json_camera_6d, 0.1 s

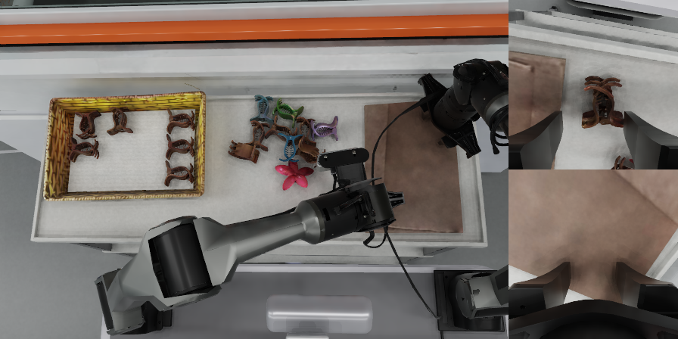R 346 -80 928, 7 21 97, -46 -86 22, 51. L 167 66 874, 7 8 99, -99 16 5, 58. Camera 846, -9 -25 -96
{"right": {"position": [0.346, -0.080, 0.928], "rotation": [-0.886, 0.463, -0.035, -0.459, -0.861, 0.222], "gripper": 0.051}, "left": {"position": [0.167, 0.066, 0.874], "rotation": [0.155, 0.984, -0.092, -0.986, 0.160, 0.055], "gripper": 0.058}}

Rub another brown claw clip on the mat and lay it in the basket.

{"right": {"position": [0.349, -0.069, 0.927], "rotation": [-0.878, 0.475, -0.048, -0.471, -0.844, 0.258], "gripper": 0.050}, "left": {"position": [0.158, 0.071, 0.874], "rotation": [0.223, 0.970, -0.093, -0.973, 0.227, 0.034], "gripper": 0.059}}
